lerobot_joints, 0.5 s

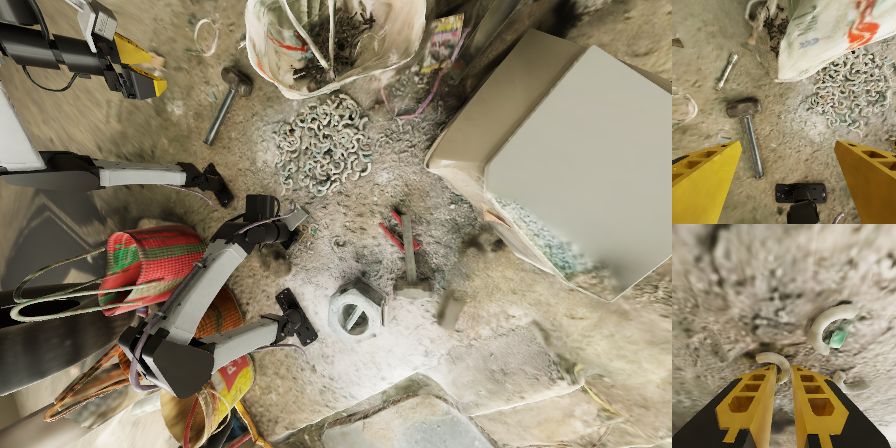R joints 50 103 61 -48 1 38, 194 -80 2, 0 -1 -100, 21 -98 1, 14. L joints 13 77 100 -84 6 12, 275 356 305, 49 1 -87, -1 -100 -1, 94. Camera 502 -281 573, -30 22 -93, 73 -58 -37
{"right_j1.pos": 50.0, "right_j2.pos": 103.5, "right_j3.pos": 61.0, "right_j4.pos": -48.3, "right_j5.pos": 0.9, "right_j6.pos": 37.7, "right_grip.pos": 15, "left_j1.pos": 13.4, "left_j2.pos": 76.8, "left_j3.pos": 99.5, "left_j4.pos": -84.3, "left_j5.pos": 6.3, "left_j6.pos": 12.4, "left_grip.pos": 100}

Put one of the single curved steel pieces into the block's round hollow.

{"right_j1.pos": 49.8, "right_j2.pos": 102.8, "right_j3.pos": 62.8, "right_j4.pos": -50.7, "right_j5.pos": 0.7, "right_j6.pos": 38.0, "right_grip.pos": 9, "left_j1.pos": 13.4, "left_j2.pos": 76.8, "left_j3.pos": 99.5, "left_j4.pos": -84.3, "left_j5.pos": 6.3, "left_j6.pos": 12.4, "left_grip.pos": 100}
